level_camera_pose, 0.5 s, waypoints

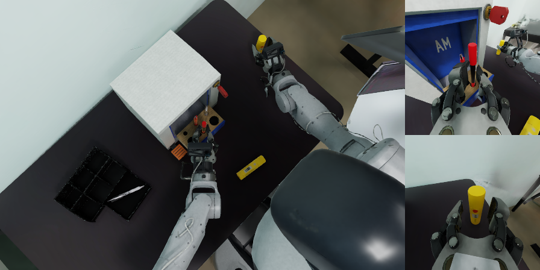R 218 1258 596, -42 9 90, 91 0 42, 59. L 4 1136 244, 0 7 100, 100 1 0, 13. Camera 1334, 0 98 19, 100 0 0
R555814399458509590591500542059 L501784311500507600600501500013

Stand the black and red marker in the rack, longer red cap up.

R555814399458509590591500542060 L501787311500507600600501500007
